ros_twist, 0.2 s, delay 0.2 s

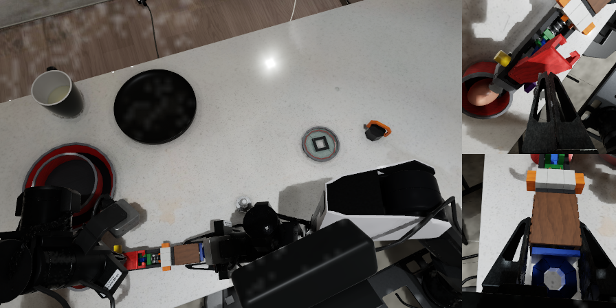R 229 115 69, 28 90 -35, 95 -30 0, 36. L 263 223 146, -6 -24 -97, -88 -45 17, 0. Camera 186 51 718, 29 -13 -95, -41 -91 0

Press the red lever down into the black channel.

right_twist: {linear: {x: 0.004, y: -0.002, z: -0.004}, angular: {x: -0.01, y: -0.01, z: 0.00}}
right_gripper: {position: 0.000}
left_twist: {linear: {x: -0.009, y: -0.042, z: -0.032}, angular: {x: 0.01, y: -0.01, z: 0.00}}
left_gripper: {position: 0.000}
